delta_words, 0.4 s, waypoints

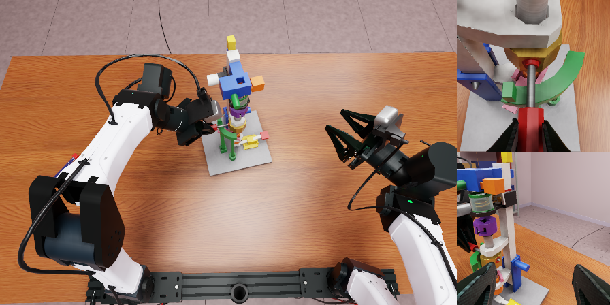R 235 500 273, -70 0 71, 71 2 70, 53. L -47 629 323, 69 71 15, 23 -1 -97, 16. Camera 795, 1 93 38, 100 -1 0

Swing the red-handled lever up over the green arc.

R right 0 L left 2 up 4 away 10 tipaway 1 cw 6 close 16
